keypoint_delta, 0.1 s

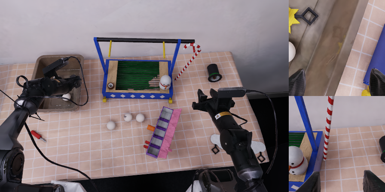R 240 615 311, -10 47 88, 100 5 8, 39. L -298 715 388, 10 86 50, 87 -32 38, 64. Camera 856, 2 90 43, 100 -2 0

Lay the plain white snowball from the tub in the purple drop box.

R500500500496500500505500500 L487506520484506505478500490
